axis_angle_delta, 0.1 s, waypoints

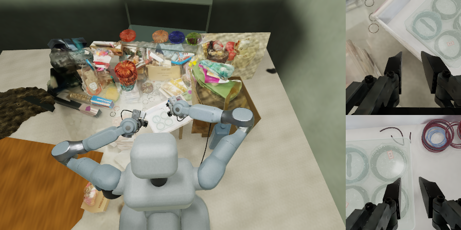R 544 -74 399, 41 19 -89, 44 -90 1, 25. L 462 103 448, 54 -20 -82, -35 -94 0, 24. Camera -195 -47 1625, 51 -3 -86, -6 -100 0

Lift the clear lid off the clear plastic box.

right position: -0.1 -0.1 -1.9; rotation: -0.31 0.94 -0.13 0.6; gripper: 2.4
left position: 0.0 0.0 0.1; rotation: -0.35 -0.64 0.69 0.7; gripper: 2.4
